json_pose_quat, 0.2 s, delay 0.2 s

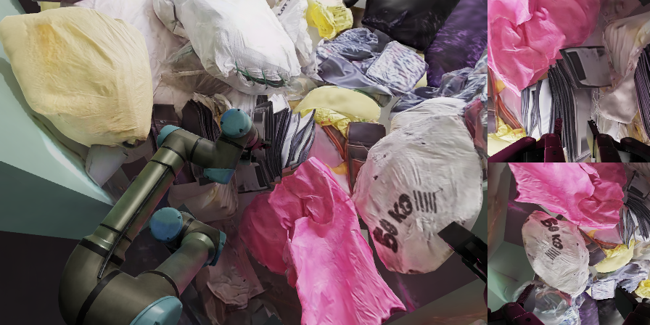R 374 -203 837, 48 0 -88, 1 100 1, 88. L 412 280 349, 29 1 -96, -62 76 -18, 30. Camera 123 22 1247, 22 25 -94, 75 -66 0
{"right": {"position": [0.374, -0.203, 0.837], "rotation": [0.248, 0.005, 0.969, 0.002], "gripper": 0.088}, "left": {"position": [0.412, 0.280, 0.349], "rotation": [0.141, -0.341, 0.928, -0.045], "gripper": 0.030}}

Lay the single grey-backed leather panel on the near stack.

{"left": {"position": [0.429, 0.253, 0.243], "rotation": [0.069, -0.502, 0.860, -0.067], "gripper": 0.029}}
